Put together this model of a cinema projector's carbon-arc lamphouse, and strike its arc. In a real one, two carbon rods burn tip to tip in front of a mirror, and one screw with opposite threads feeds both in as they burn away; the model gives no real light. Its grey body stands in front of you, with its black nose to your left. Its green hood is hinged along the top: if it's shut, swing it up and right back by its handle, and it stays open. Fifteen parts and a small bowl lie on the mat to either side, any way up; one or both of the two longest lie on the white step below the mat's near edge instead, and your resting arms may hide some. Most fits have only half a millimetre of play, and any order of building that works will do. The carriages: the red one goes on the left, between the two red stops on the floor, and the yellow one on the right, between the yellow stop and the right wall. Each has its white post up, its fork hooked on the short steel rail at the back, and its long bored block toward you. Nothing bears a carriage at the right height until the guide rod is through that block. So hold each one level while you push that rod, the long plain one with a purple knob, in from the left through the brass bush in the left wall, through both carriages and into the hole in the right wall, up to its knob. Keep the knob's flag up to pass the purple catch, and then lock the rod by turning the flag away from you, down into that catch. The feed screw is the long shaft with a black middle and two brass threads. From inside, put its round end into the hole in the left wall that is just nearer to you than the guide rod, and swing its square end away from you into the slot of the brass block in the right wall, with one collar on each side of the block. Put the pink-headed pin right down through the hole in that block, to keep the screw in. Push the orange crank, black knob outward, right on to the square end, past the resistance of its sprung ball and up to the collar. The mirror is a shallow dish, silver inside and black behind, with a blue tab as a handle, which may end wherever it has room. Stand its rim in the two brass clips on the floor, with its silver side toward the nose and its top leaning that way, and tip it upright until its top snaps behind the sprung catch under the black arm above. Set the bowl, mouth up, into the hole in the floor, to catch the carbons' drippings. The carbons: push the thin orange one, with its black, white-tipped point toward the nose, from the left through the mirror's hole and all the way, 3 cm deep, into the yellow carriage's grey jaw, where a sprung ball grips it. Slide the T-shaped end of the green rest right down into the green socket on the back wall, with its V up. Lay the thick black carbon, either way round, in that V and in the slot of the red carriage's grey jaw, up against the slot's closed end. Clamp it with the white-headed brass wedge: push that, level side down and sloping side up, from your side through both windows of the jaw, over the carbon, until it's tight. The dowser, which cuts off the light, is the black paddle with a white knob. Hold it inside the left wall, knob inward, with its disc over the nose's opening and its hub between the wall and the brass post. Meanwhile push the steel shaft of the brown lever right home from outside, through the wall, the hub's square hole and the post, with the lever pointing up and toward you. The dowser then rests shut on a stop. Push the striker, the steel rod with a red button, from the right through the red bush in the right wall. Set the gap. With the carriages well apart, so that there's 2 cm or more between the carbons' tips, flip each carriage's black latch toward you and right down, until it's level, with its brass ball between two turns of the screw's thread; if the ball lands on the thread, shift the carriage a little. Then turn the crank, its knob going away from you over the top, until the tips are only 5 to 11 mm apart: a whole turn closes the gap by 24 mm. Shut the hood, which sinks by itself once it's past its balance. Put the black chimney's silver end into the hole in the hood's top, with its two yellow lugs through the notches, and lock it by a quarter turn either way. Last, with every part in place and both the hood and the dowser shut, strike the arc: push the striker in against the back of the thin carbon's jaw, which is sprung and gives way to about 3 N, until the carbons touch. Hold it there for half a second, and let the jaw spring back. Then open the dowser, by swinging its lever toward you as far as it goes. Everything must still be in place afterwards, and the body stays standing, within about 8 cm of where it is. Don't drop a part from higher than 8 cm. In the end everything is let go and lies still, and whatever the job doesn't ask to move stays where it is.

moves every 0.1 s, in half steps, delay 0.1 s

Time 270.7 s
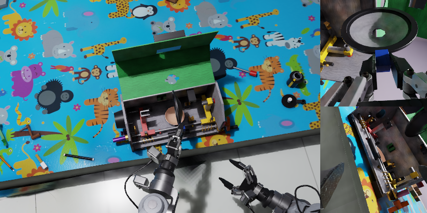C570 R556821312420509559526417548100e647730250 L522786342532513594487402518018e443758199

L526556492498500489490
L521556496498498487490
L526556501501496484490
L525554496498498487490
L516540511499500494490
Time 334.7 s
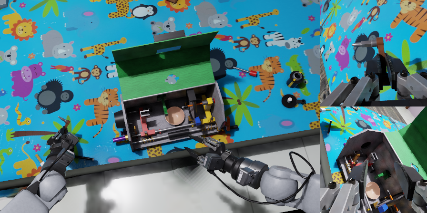C570 R521767322426541553526444579040e659704256 L414806344491562578571559461008e391703220

L561464488508528524493
L536478492504516513493
L533480496504514511493
L533476496507518516493
L538478492508516514493
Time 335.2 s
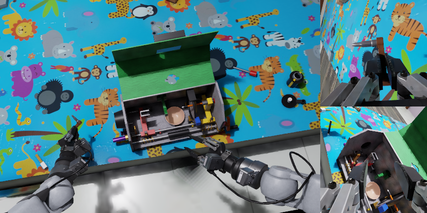C570 R521767322426541553526444579040e659704256 L426799343498556583549573452008e390700219

L521488496503508509493
L519490497503508507493
L520484500505510507493e500502490
L519488495503508507493
L515490495501506504493
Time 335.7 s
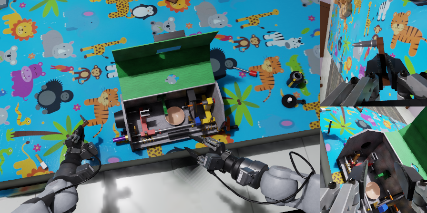C570 R521767322426541553526444579040e659704256 L430796342500553585539578451008e390700218

L515490495503506505493
L515490497503506505493
L515494495501506504493
L513494494501506504493
L507496497
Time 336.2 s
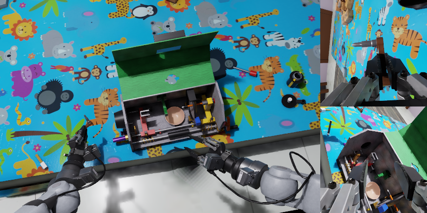C570 R521767322426541553526444579040e659704256 L434794341502551586532581451008e390700217

hold
hold
hold
L525486496506512511493
L548474492513522521493
L563476489515526521493
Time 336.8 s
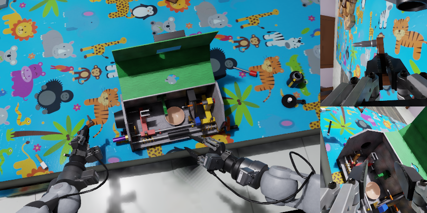C570 R521767322426541553526444579040e659704256 L437792341504549587524584452008e390700217

L563480489514526523493
L563482489514526523493
L567480489515526521493
L565482489517526521493
L565482489519526522493
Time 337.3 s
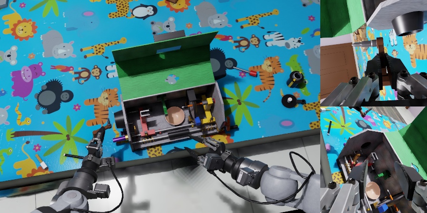C570 R521767322426541553526444579040e659704256 L454786338518537591491593464008e390701219

L563482489519524520493
L561482488517524519493
L561482488519526522493
L561480490519524522493e506518501
L561484490519524520493e506520499
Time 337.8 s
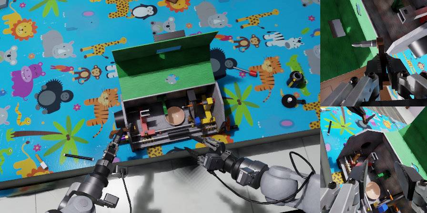C570 R521767322426541553526444579040e659704256 L471780336534526591465593486008e391703222

L559482490521524518493
L557484490521524518493
L557486490521524520493
L556484492523522520493
L556482494523522518493
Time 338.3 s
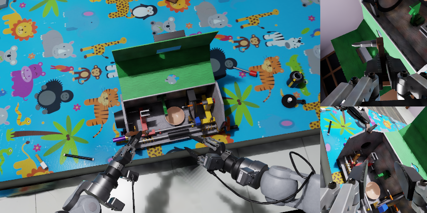C570 R521767322426541553526444579040e659704256 L487775332550515585449585515008e393707224

L558484492523524518493e507520505
L556482494523524518493e508522503
L529492497513512508493
L525492498511510508493
L534492494514514511493
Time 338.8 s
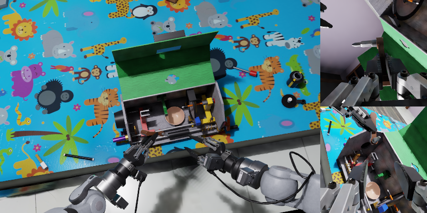C570 R521767322426541553526444579040e659704256 L499771330562509578443573538008e394710226

L537488496515514509493
L521494498509508506493e505514495
L514496498507506505493e504514491
L514496498507506505493
L516496499507506505493
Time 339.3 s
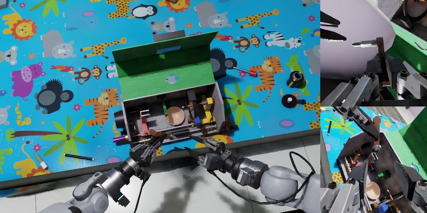C570 R521767322426541553526444579040e659704256 L505769329568506573442565549008e395712227

L514496498506504503493
L514494500506504503493
L514496498505506505493
L514496498505506505493e505512495
L510496500504504503493e506514491
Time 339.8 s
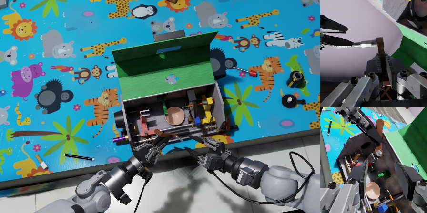C570 R521767322426541553526444579040e659704256 L510768328572506569442559556008e396713228

hold
hold
hold
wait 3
R484510511498500502500
R470518521495502503500
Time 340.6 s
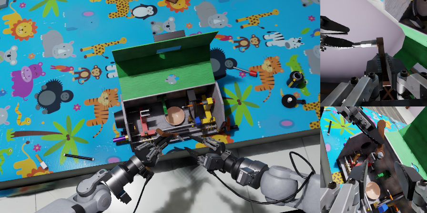C570 R520768322426542553526445579040e658706257 L510768328573505569442559557008e396714227

R469518525497504504500
R478514520498504502500
R483512515
R485510514
R488510512
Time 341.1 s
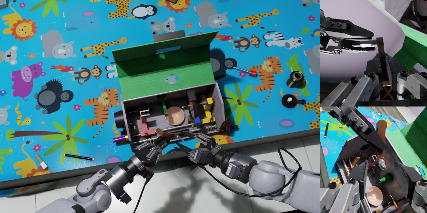C570 R514771327426541554529447580040e654715259 L510768328573505569442559557008e396714227

R488510510
R488510508
R490508508
R490508508
R495506505
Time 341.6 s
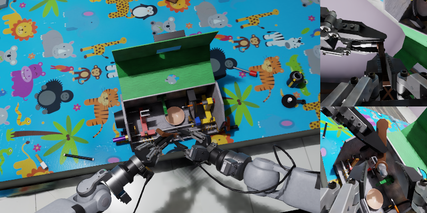C570 R511772329427541554529447580040e652719261 L510768328573505569442559557008e396714227

R498504502
hold
hold
R500502500500500500460
R500502500500500500460
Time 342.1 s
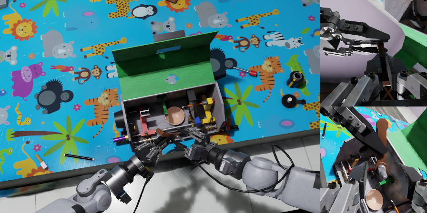C570 R511773330427541554529447580034e651719261 L510768328573505569442559557008e396714227

R500502498500500500473
R500502500500500500485
R500502500500500500485
R500502500500500500485
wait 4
L500500500500500500514
L500500500500500500512
L500500500500500500509
